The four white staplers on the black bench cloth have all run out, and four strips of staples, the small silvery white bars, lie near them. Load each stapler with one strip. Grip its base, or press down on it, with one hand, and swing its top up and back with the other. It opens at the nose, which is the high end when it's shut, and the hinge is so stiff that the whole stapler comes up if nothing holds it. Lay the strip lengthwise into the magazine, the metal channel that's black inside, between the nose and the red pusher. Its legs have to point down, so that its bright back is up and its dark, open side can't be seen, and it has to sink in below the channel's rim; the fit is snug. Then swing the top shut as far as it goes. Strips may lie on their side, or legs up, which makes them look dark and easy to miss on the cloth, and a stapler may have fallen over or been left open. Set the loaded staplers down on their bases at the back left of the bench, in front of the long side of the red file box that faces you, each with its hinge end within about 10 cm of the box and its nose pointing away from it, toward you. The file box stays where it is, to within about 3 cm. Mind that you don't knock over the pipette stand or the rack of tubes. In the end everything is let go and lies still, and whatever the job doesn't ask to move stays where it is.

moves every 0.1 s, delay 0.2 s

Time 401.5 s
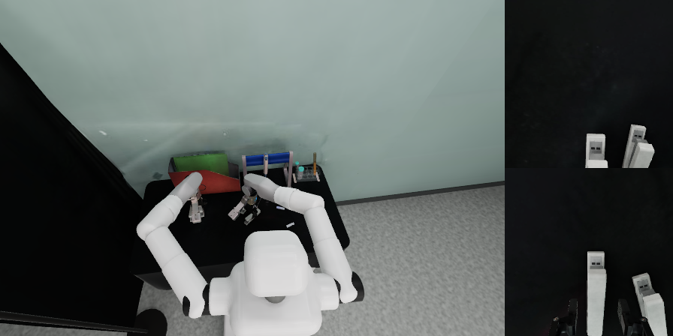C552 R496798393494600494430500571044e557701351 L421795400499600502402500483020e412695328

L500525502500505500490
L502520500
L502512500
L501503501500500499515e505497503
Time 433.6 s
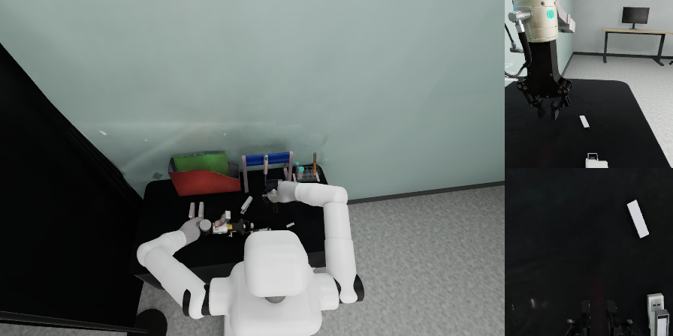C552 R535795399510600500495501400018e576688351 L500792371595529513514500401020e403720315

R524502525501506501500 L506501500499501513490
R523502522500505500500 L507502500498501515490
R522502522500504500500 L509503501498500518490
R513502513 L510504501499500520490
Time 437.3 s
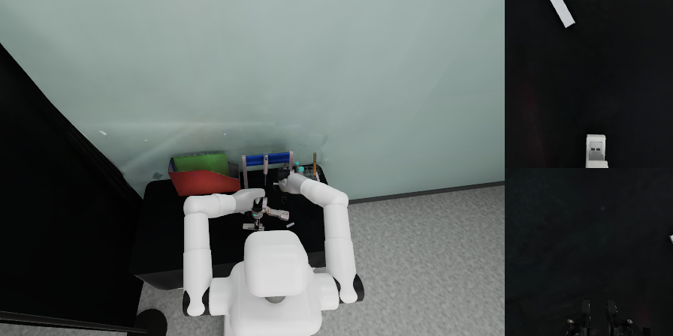C552 R547796413507600500485501401018e578694352 L501801377499600500482500402020e447689343

L463498516501517501490e473502496
L466499513499517499490
L465499514499518499490
L462498517501517500490
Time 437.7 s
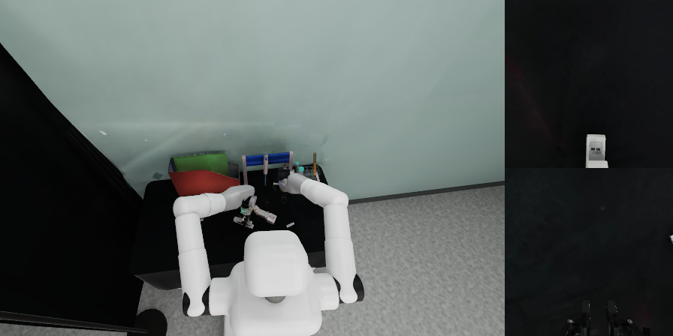C552 R547796413507600500485501401018e578694352 L487801382499600500456499410020e439687341

L463498517501517501490e473508493
L464498515501517500490e472512493
L467500514500516498490
L465499514500517500490
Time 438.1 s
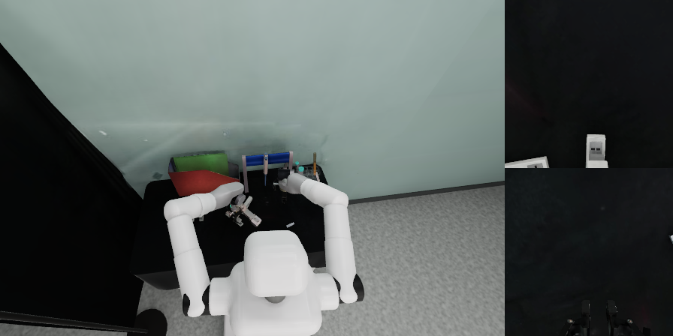C552 R547796413507600500485501401018e578694352 L472800387498600501433500426020e431688338

L463499516500517500490e481510493
L463498516500517500490e479513492
L465500514500516499490
L466500514500517499490
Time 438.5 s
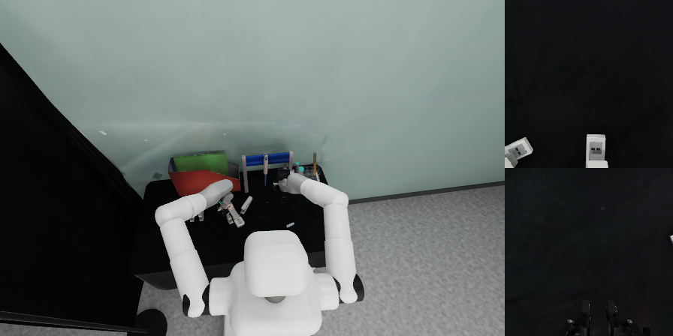C552 R547796413507600500485501401018e578694352 L458800392498600501415499447020e425691336

L464499515500517500490
L463500515501517500490e489512495
L464501515501517500490e489515495
L465503513500516499490
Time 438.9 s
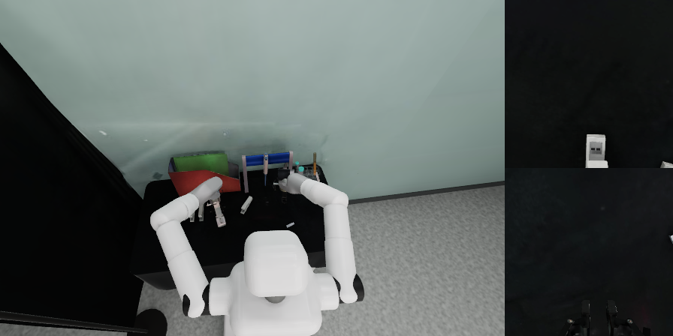C552 R547796413507600500485501401018e578694352 L444800398499600501404499473020e421694334

L475509510500511500490
L483515506500506500490
L494514502500503500490
L499509500
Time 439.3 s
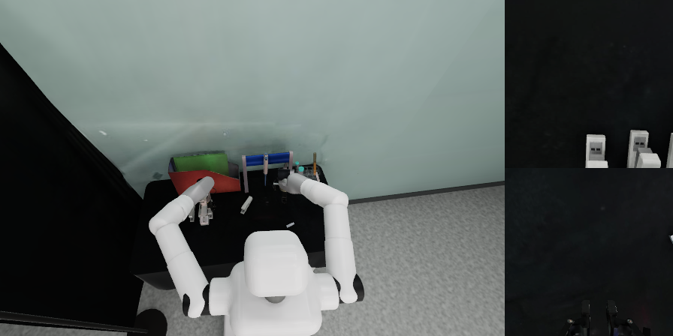C552 R547796413507600500485501401018e578694352 L434803401499600502400500490020e419699333

L501504501500500500515
L501501501500500500515
L501499501500500500513
hold
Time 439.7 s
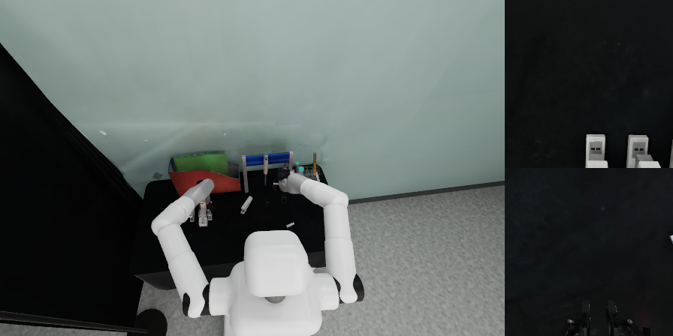C552 R547796413507600500485501401018e578694352 L433806401499600501400499491030e420701334

hold
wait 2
L500493501
L500486501
L500475501
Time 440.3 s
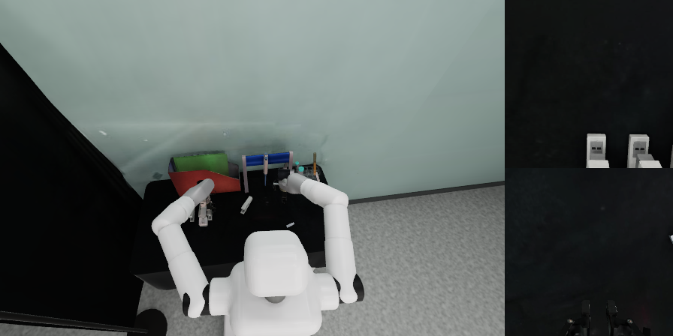C552 R547796413507600500485501401018e578694352 L434805401499600501400499491033e420700334

L498469500
L498479501
L498493501
L499501499
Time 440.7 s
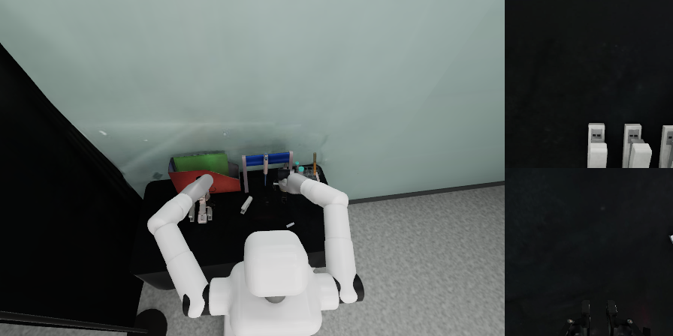C552 R547796413507600500485501401018e578694352 L434796402499600502400499491033e418696333

L499501499
L498501499
L498501499
L499500499
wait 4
L505491501500503499511
L510483503501505499511
L523482507502507499508
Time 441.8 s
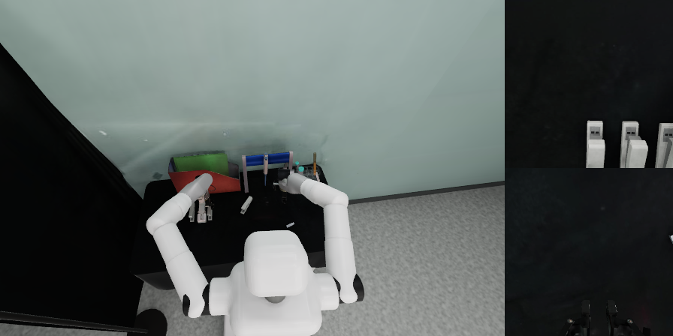C552 R547796413507600500485501401018e578694352 L434795401500600501400500492037e419694333

L532487509502509500500
L534491508501509500500
L535494508501509500500
L535496510501509500500
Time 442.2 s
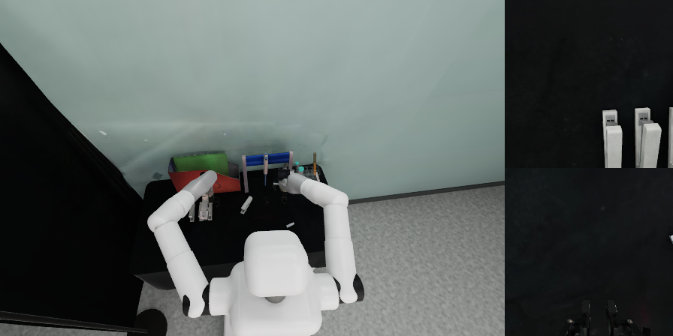C552 R547796413507600500485501401018e578694352 L444790404500600503400500503044e422692334

L540498510501509499500
L525500506501506499500e519496508
L525501505501506500500e520496507
L527499508501508501500
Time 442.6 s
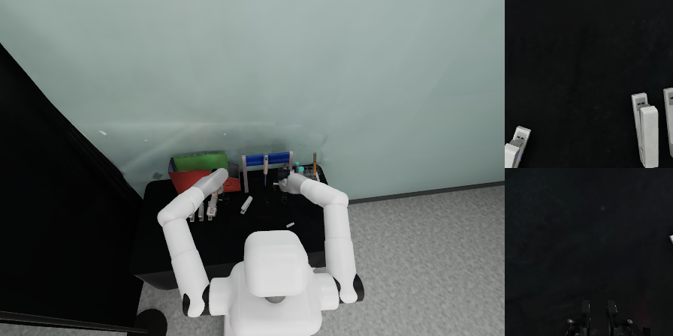C552 R547796413507600500485501401018e578694352 L457789408503600504401502513044e430693338

L540499509501510500500
L525501505501505500500
L525502505501506499500
L530502508501508500500
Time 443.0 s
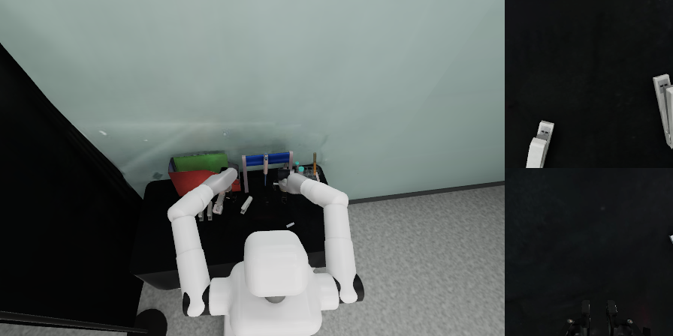C552 R547796413507600500485501401018e578694352 L467788411502600506403500523044e438693341

L541503508500509499500e537506507
L527502504500506499500e526501504
L518504505501505501500
L520505507501505501500
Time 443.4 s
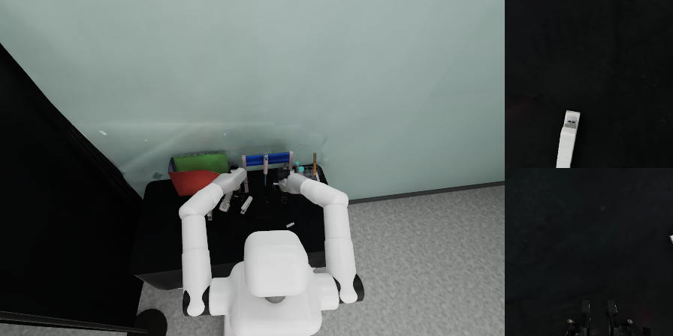C552 R547796413507600500485501401018e578694352 L478789414504600506406502533044e447695343

L526507504501506500500
L521507503501505500500
L515505503500504500500
L511507501500503500500
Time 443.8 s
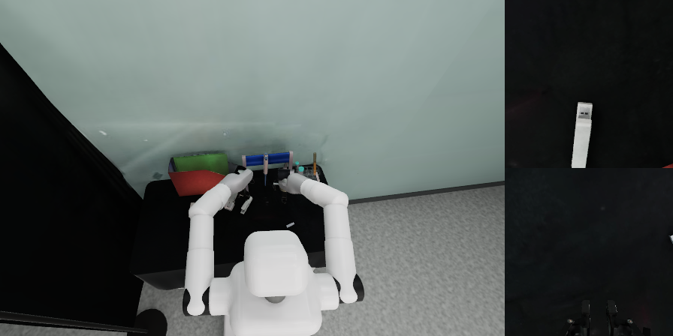C552 R547796413507600500485501401018e578694352 L485791417503600508408500539044e454698344

L507508501
L505508500500502500500
L506507500
L506507500500503500500
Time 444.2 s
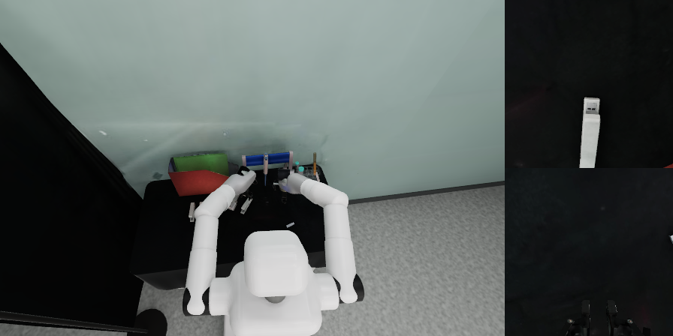C552 R547796413507600500485501401018e578694352 L488793417504600508409500542044e459701344

L506507500
L505506500
L504504500
L502502500
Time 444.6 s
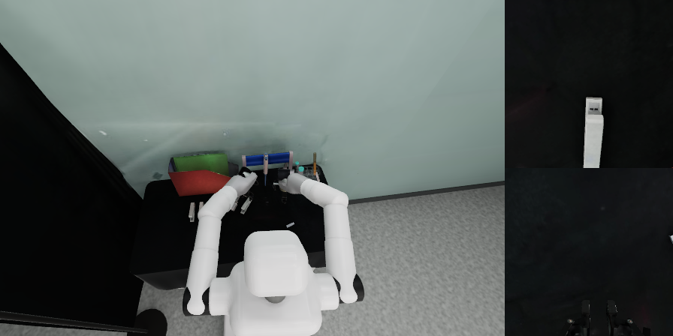C552 R547796413507600500485501401018e578694352 L489795418504600508410500544044e461703344

hold
L502500499
L502501499
L502501499
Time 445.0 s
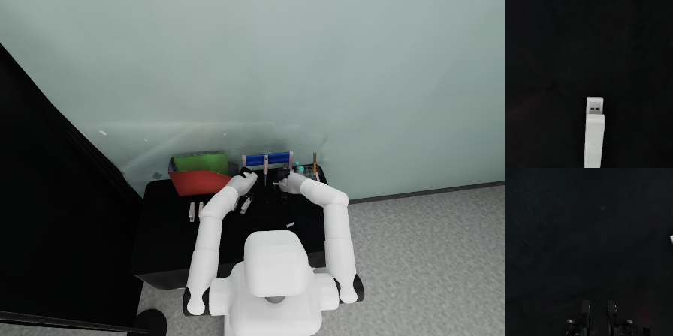C552 R547796413507600500485501401018e578694352 L489796418504600508410500544044e462704344

hold
hold
hold
hold
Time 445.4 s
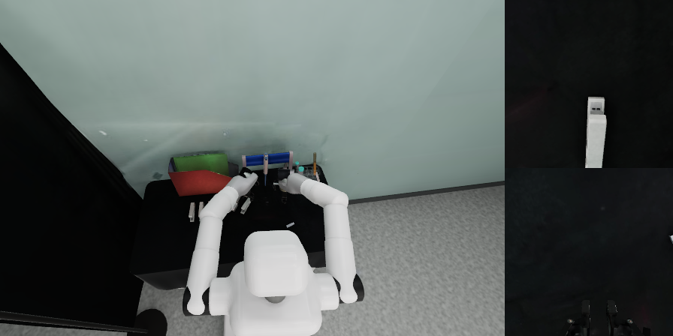C552 R547796413507600500485501401018e578694352 L490796418504600507410500545044e460703344

L496504493
L493509487
L489514483
L489515484
L492512487
L496510495
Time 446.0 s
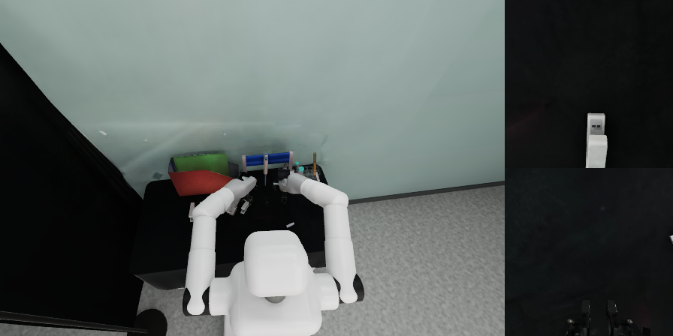C552 R547796413507600500485501401018e578694352 L487802412503600508411500545044e454702344

L499512500
L500510501
L501504499500501500460
L500500500501500500460
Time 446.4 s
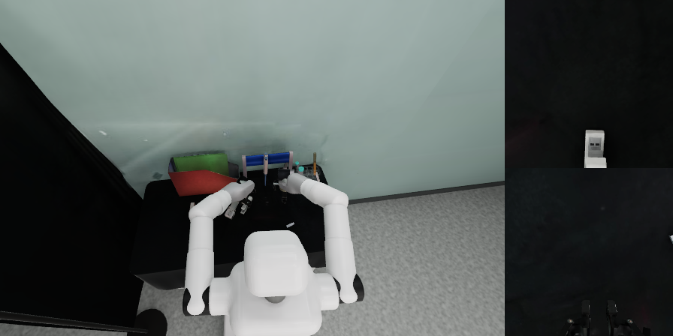C552 R547796413507600500485501401018e578694352 L486806411504600507411500545044e452703344

L499499500500500500468
L499499501500500499481
L499499502500500500481
L499500501500500500481
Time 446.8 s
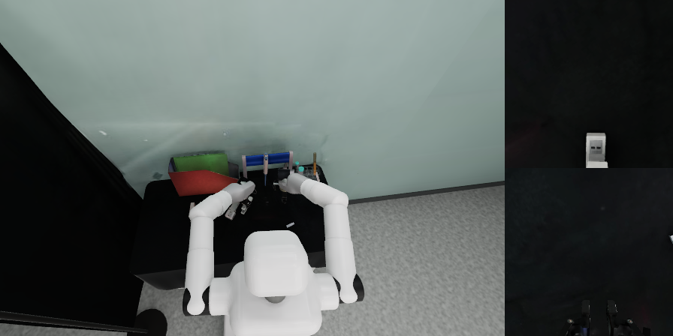C552 R547796413507600500485501401018e578694352 L486806411504600508411500545020e452703344

L500489500
L501478500
L500481502
L499491503
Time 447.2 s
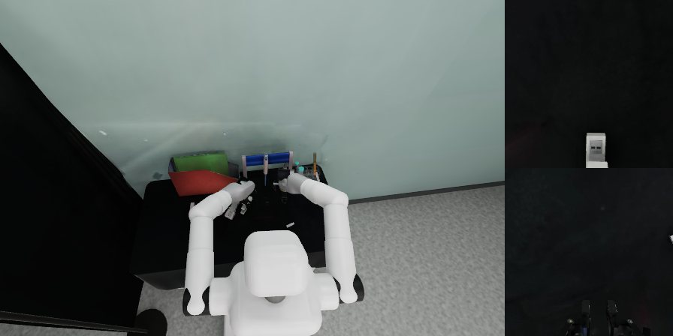C552 R547796413507600500485501401018e578694352 L487802410504600507411500545020e452702344

hold
hold
hold
R498500495500508504482
R495501490500515507482
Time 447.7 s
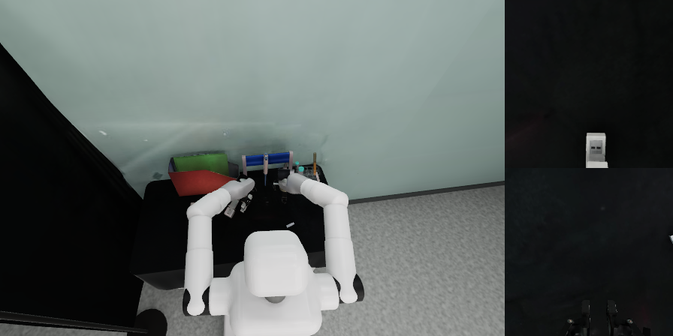C552 R547796413507600500485501401018e579694352 L486800411504600508411500545020e451700344

R496501487500518508490
R495501486500518509500
R495501486500518509500
R494501487500518509500
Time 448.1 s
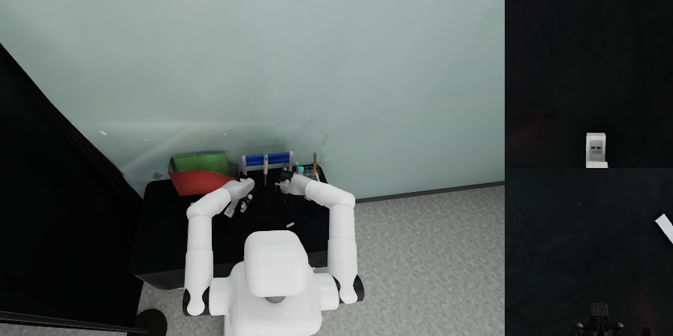C552 R545796409497600500462499407000e587695350 L486800411504600508411500545020e451700344

R493501486499518509500
R494501486499518509500
R495501486500518509500
R495501486500518510500e526507486
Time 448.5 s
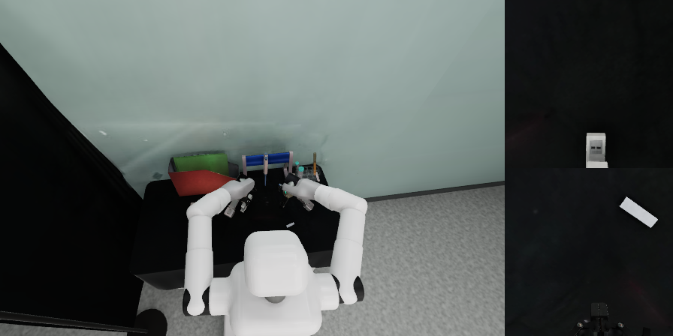C552 R543797404485599503440493421000e599699347 L486800411504600508411500545020e451700344

R495501486500518510500e523502487
R499500488500517507500
R497501487500517508500
R495501487500518509500
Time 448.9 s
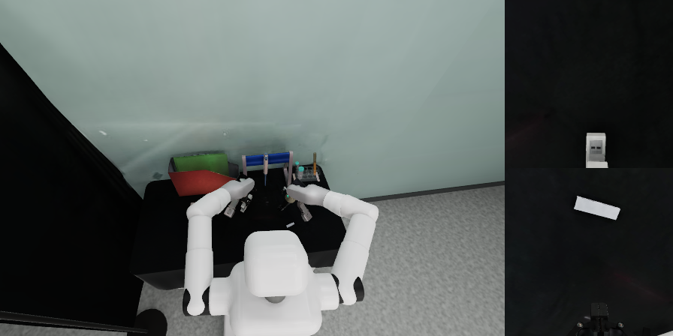C552 R541797399474596508422484439000e609703341 L486800411504600508411500545020e451700344

R496501486500518508500 L503499495500492500490
R496501486500517508500 L506497490500485500490
R496501486500517508500 L510498487500483500490
R497501487500518508500 L510499487500482500490
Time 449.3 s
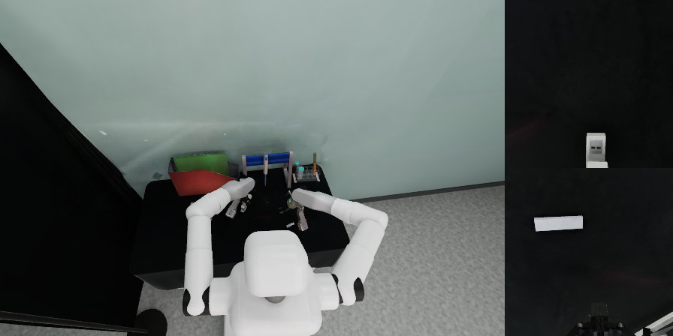C552 R539797394466593516412474461000e617706335 L487800409503600508406500535020e449699344

R496501486500518509500 L509500485500482500490
R496501486500518509500 L509500485500482500490
R496502486499517508500 L509500485499481500490
R495501486500517508500 L509501486499481500490
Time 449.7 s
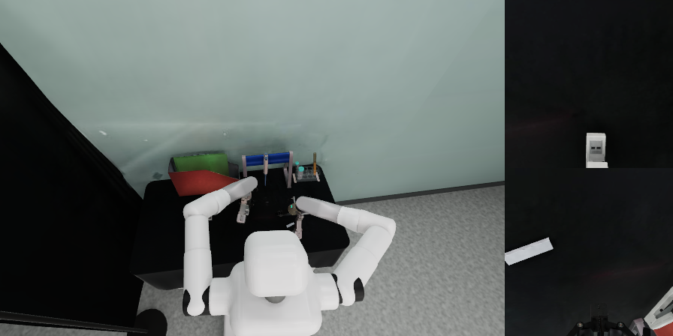C552 R537798389460588526408463485000e623709329 L491799404501600509400500507020e448698344

R496501486500518508500 L509501486500482500490
R496502484499518509500 L510501485500482500490
R496502485500517509500 L510500485499482500490e496505500
R496502486500517508500 L509500486499481500490e497506500
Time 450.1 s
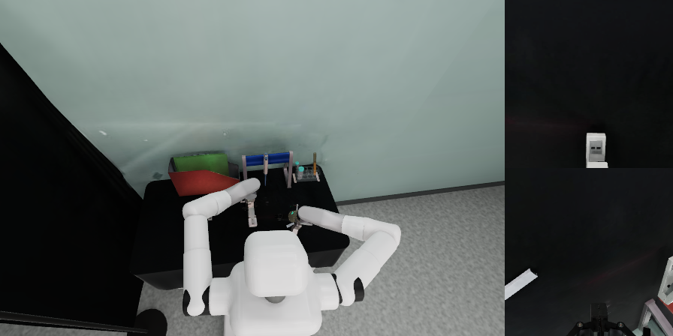C552 R536798385458583537413452509000e627712324 L495799399498600509402500479020e447698344

R495501485499518508500 L511502484499481499490
R495501485499518508500 L510502483500482499490
R495502485500517509500 L510502483499482500490
R495502486500517509500 L509502484499481500490
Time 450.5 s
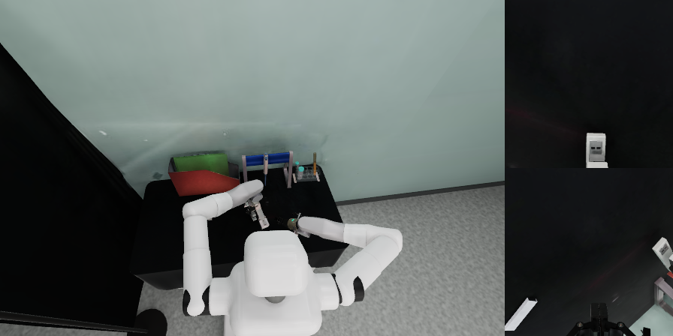C552 R534798380460578548424443530000e628715321 L498799395496600509412501453020e446699344

R496502485499517508500 L511502484499481500490
R494501485500517508500 L512502482499482500490
R493501485500517509500 L512502483499482500490e508498501
R493503484499517509500 L512502483499482500490e508497501
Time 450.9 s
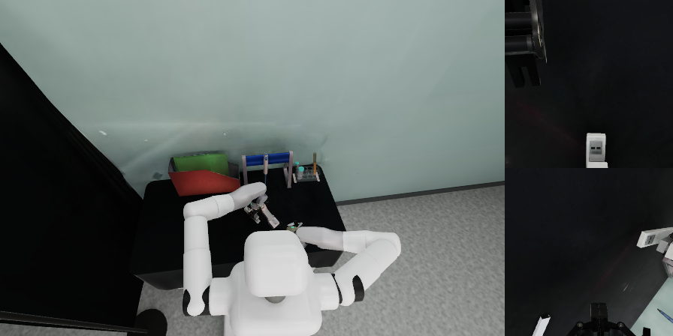C552 R533799375465573558442434548000e628721319 L501799390494600507429500429020e447699344

R493502485499517509500 L510501486500483501490
R492502485500517509500 L511501485500482500490
R493502486500518509500 L512502483500482499490
R493503485499518509500e486537483 L512503482499482499490
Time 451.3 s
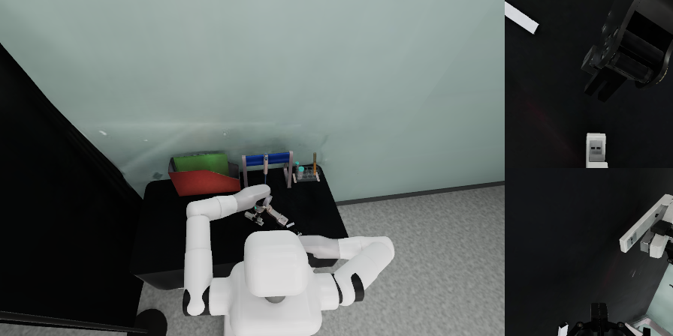C552 R532799371472569567464428560000e624730317 L505799385492600505452501412020e449700344

R495502490499510505500e492525485 L511503482499482500490
R497502493498503502500 L511503483499482500490
R500500500 L512503483499482499490
L512503483499482499490
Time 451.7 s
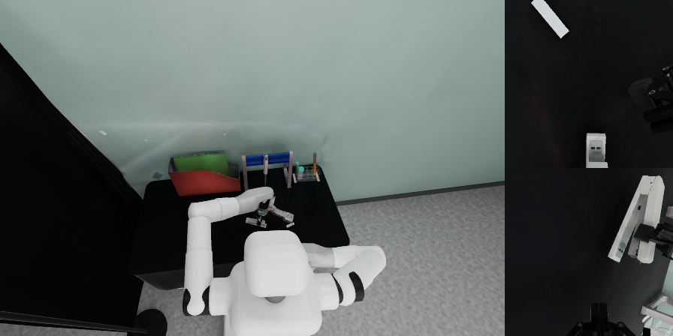C552 R530800366478568570479427565000e621739313 L509799380491600503478501402020e450703344

L512504482499482500490e505512499
Re501505492 L512504483499483500490e505512499
Re501506490 L509503488499490500490
L505506492499495499490
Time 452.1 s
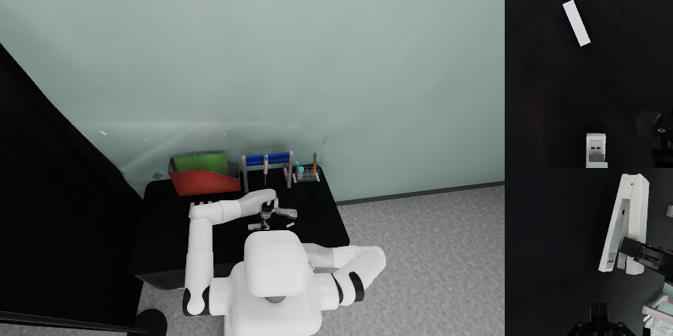C552 R530799367478568570479427565000e621739313 L512800375491600501506501400020e451707344

L502508496500497500490
L501508497500497501490
L502507496499498501490
Re501506490 L501505497
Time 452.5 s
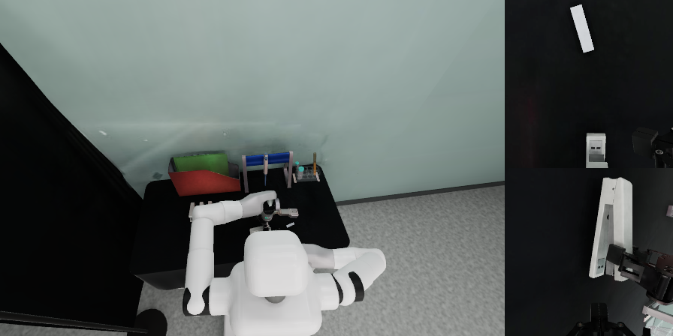C552 R530800367478568570480427565000e621741311 L514803373492600499512500401020e453707344

Re501507488 L501506498
R501501498 L501508497
L501506497e505495501
L501504497500500500525e505493501
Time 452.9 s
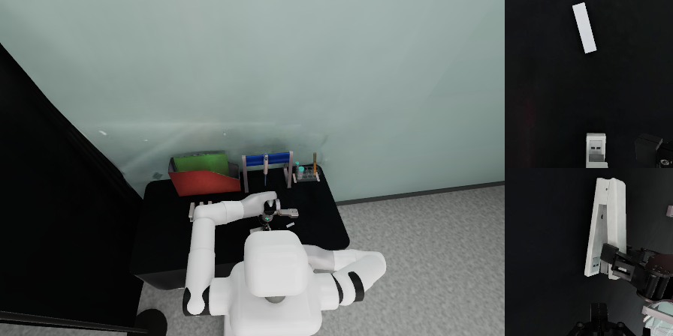C552 R530800367478568569480427565000e621742309 L514805373491600499513500401020e454707344

L500500500501500501525
L501500498500500500522
L502501497500501500506
L501501497
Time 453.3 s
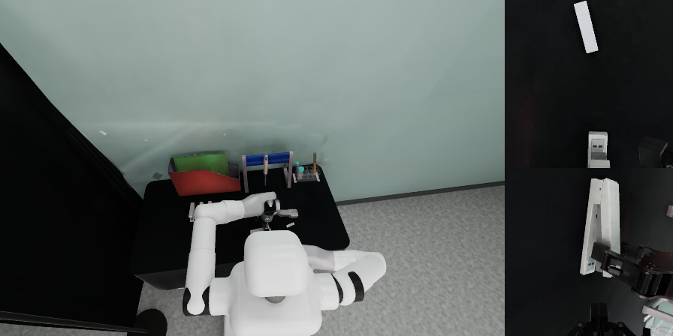C552 R530800367478568570480427565000e621742308 L514805373491600499514501401043e455706344

L501501497
L501501498
hold
hold
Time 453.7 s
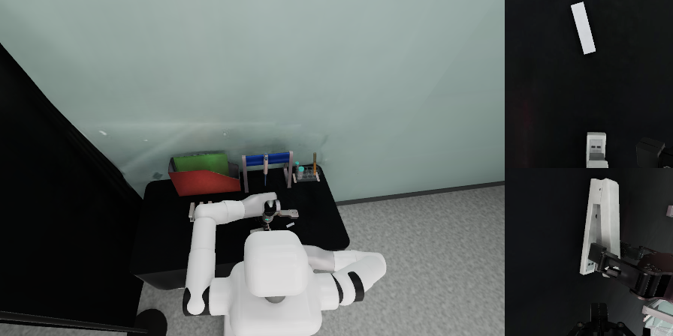C552 R530800367478568570480427565000e621743308 L514805373492600499513500401044e455706344

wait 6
L500500500500500495500
L500500500500500490500
L497500501500499493500
L498500500
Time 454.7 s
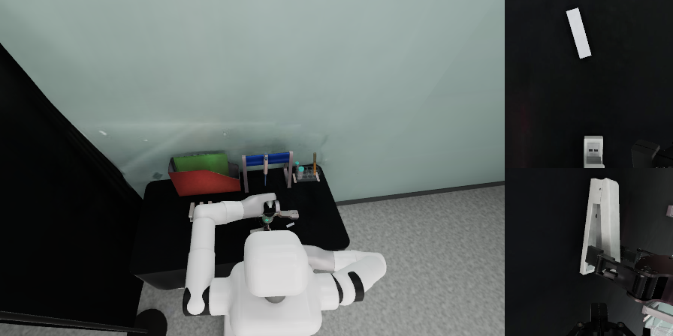C552 R530800367478568570480427565000e621743308 L515806372498600500512500401044e453707344

hold
hold
hold
hold
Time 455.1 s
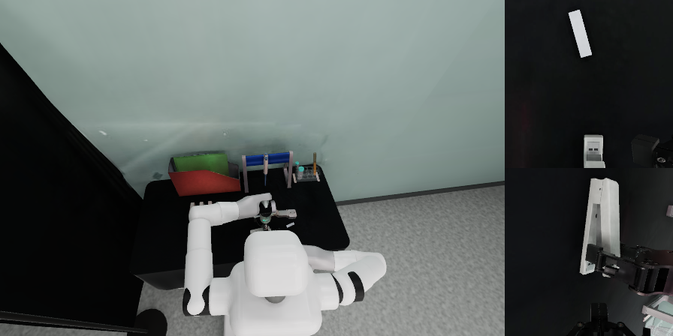C552 R530800367478568570480427565000e621743308 L515806372500600500513500401044e449708343

R497506508 L499500501500499500460
R493513515 L499500501500499500460
R490520522 L499500501500500500468
R489523525 L499500501500500500481e503490501
R493516516e487515495 L499500501500500500481e504488502
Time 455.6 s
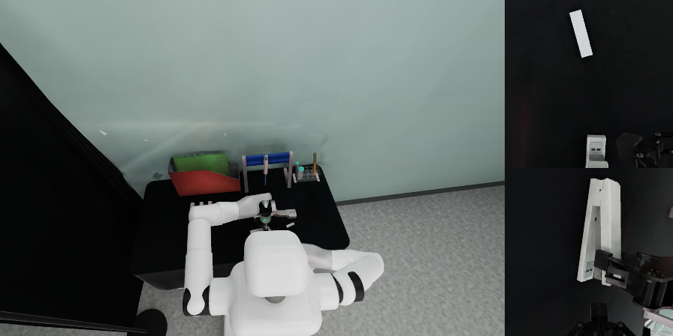C552 R528804371477568569479427565000e618745309 L514806372500600500513500401020e449707343

R495510509e490513492 L499500501501500501481
R494511505
R496508504 L502500499
R498505501 Le506487501
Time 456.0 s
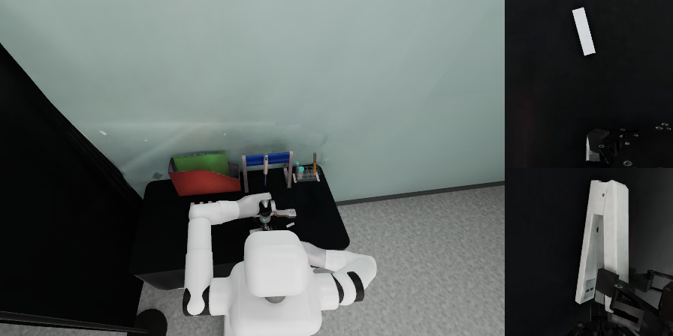C552 R525810377478568570479427565000e614750308 L514806373500600500514500401020e450705344

R499503500 Le506487501
R499503499
R500503499 L498495500500500492490
R500503498 L497491499501500484490
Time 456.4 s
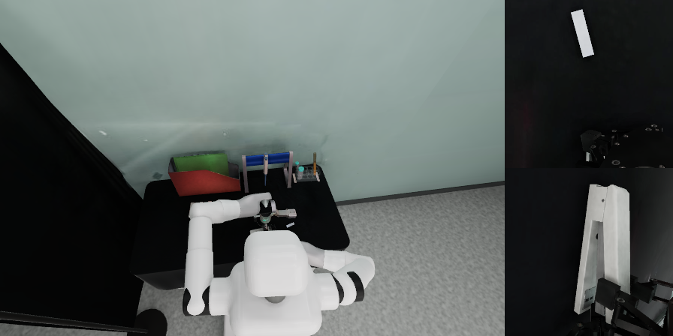C552 R525810377478568570480426565000e613751308 L514806372500600500514500401020e448703343

R500503498e498506492 L494488500501499480490
R500503498e498506490 L494489499501499480490
R500503498 L493489499501498480490
R500502498 L492490499502498481490
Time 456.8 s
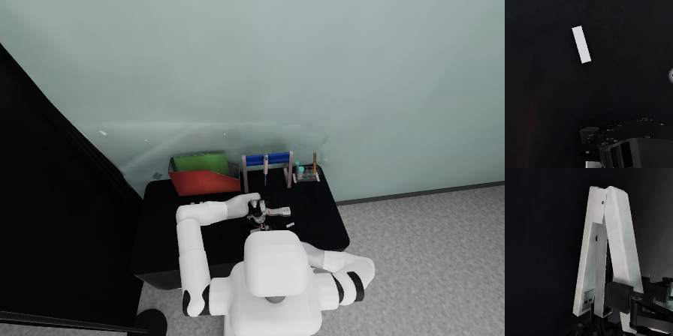C552 R525810377478568570480426565000e613751307 L514802372525597503512500401020e434704340

R500502498 L492491499501499481490
R500502498 L491491499501499480490
R500502498e498506491 L490492499501498480490
R500502498e497506490 L490492499501498480490
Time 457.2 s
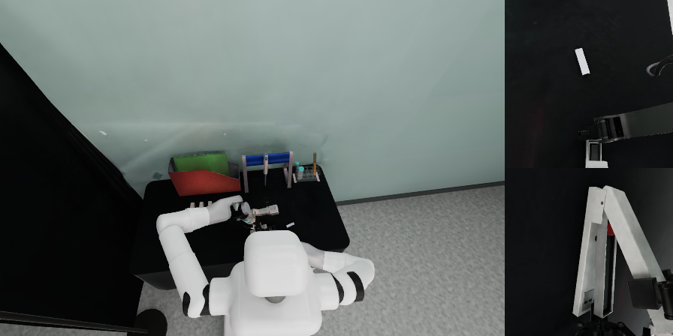C552 R525810377478568570480426565000e613752305 L511798372550586507512501401020e418706331

R500502498 L490493499500498481490
R500502498 L489494499500498480490
R500502498 L489495499500498480490
R500502498 L489496499500498480490
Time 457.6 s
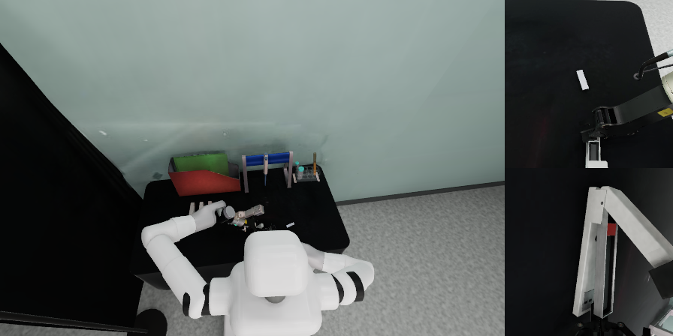C552 R525810377478568570480426565000e612753304 L507794371572569509511502401020e407710322

R500502498e498505491 L489496499500498480490
R500502498e497506490 L489497499500498480490
R500502498 L490498500500497482490
R501502499 L491499500499498485490
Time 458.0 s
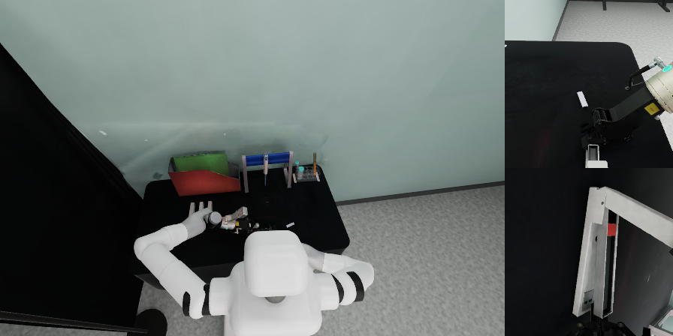C552 R525810377478568570480426565000e612754303 L503792371588547511512502401020e402715316

R501502499 L493500500499498487490
R501502499 L494500501500498487490
R502502499 L495500501500498487490
R502502499e497505490 L495501502500498487490
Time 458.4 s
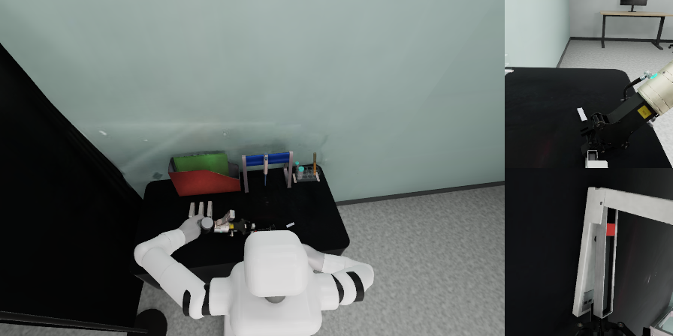C552 R524810377477568570480426565000e611755302 L499791370595529512512501401020e402721313

R502502499e497506489 L497501502499498491490
R502502499 L500501502499498496490
R502502499 L501500502
R502502500 L502500502
